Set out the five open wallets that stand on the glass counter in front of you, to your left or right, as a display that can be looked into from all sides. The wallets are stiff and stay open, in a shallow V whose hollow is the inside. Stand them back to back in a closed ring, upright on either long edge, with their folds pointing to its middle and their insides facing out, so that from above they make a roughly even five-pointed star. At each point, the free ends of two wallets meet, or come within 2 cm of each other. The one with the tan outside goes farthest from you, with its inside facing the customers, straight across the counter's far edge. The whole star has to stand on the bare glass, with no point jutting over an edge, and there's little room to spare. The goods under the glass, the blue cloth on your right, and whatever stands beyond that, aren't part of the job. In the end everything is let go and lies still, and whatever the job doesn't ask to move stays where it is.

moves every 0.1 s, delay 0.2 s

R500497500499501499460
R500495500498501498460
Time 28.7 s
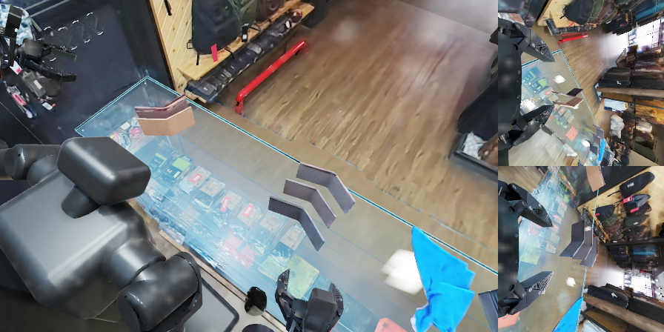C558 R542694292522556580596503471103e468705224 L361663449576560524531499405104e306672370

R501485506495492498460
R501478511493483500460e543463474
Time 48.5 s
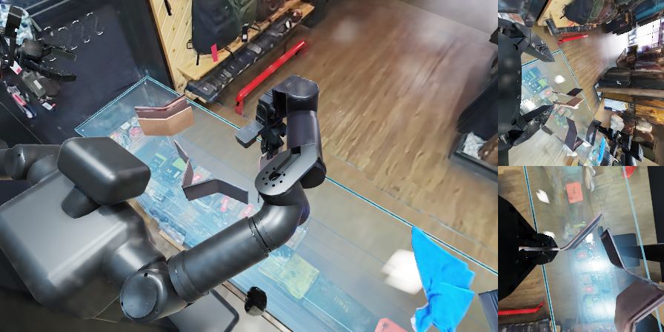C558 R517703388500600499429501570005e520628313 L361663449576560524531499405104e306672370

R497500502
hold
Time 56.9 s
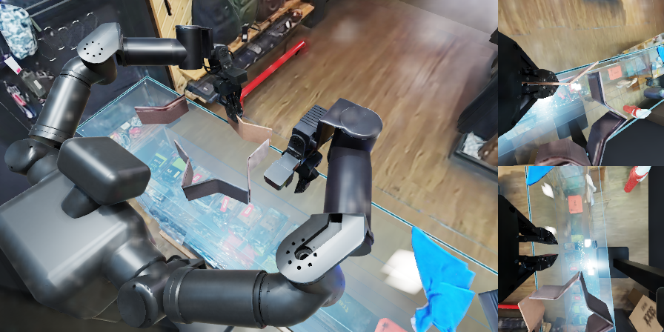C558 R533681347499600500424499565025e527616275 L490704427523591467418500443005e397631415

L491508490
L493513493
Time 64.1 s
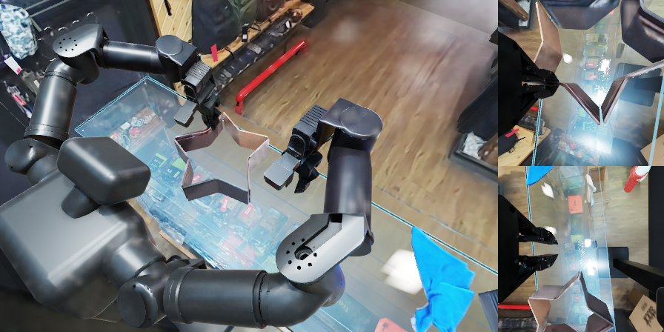C558 R533681347499600500424499565025e527616275 L468708424507599512412500548006e382632419

L500501500500500500507
hold
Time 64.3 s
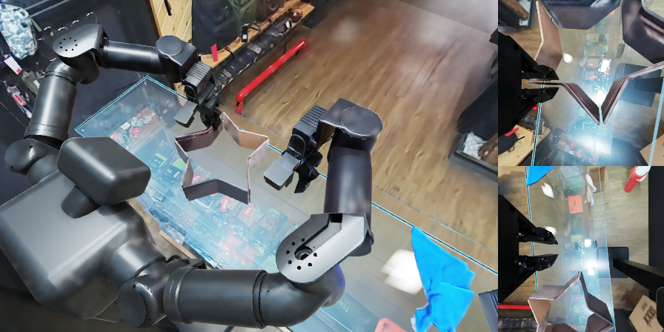C558 R533681347499600500424499565025e527616275 L468708424506599512412500547021e382632419

hold
hold
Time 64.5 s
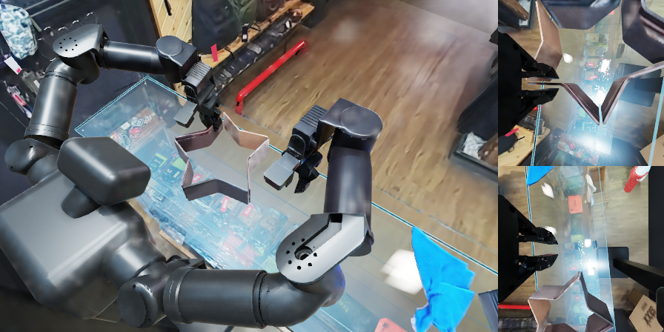C558 R533681347499600500424499565025e527616275 L468708424506599512412500547025e382632419

L500492500
L500483500
L501464501
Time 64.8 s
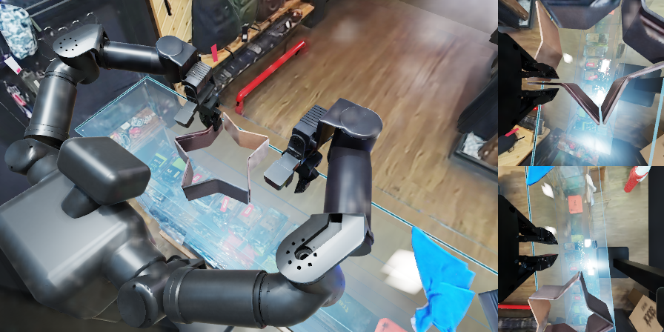C558 R533681347499600500424499565025e527616275 L467708424506599512412500547025e382632419

L500450501
L489442503
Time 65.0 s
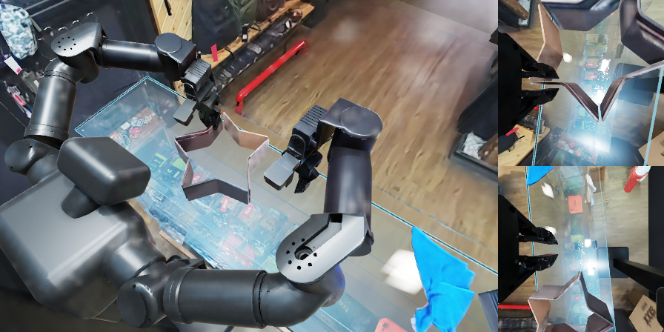C558 R533681347499600500424499565025e527616275 L467704424506599511412500547025e382631419

L476442504
L461444506
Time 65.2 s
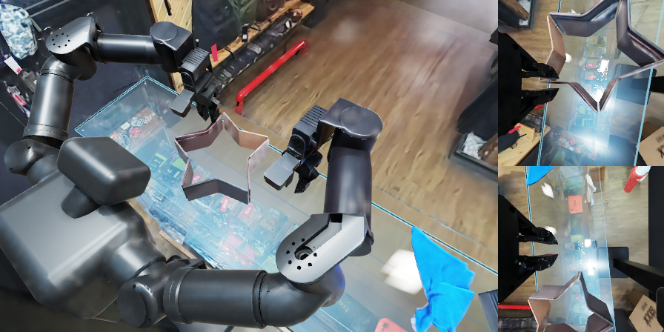C558 R533681347499600500424499565025e527616275 L466694424505599511412499547025e380627418

L452446507
L450463507e452488491
